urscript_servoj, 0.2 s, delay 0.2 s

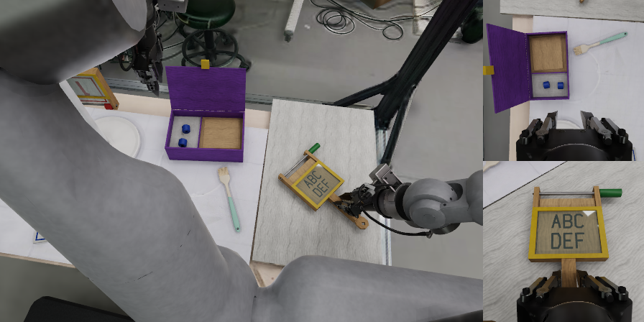R joints 39 50 -113 122 99 -12 25, 361 -47 26, 29 39 -88, 79 -61 -1, 22. L joints 79 73 -13 -92 -73 -11 61, 432 417 348, 4 3 -100, -100 -8 -5, 36. Camera 6 173 872, 46 7 -88, 15 -99 0
servoj([0.6889, 0.8767, -1.9700, 2.1371, 1.7300, -0.2077, 0.4405]) # right
rq_move(191) # right
servoj([1.3845, 1.2725, -0.2279, -1.6093, -1.2700, -0.1973, 1.0648]) # left
rq_move(152) # left

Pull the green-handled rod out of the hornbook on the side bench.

servoj([0.7454, 0.9136, -1.9979, 2.0318, 1.5582, -0.2471, 0.1765]) # right
rq_move(255) # right
servoj([1.4110, 1.2749, -0.3357, -1.7028, -1.1340, -0.2488, 0.9430]) # left
rq_move(150) # left
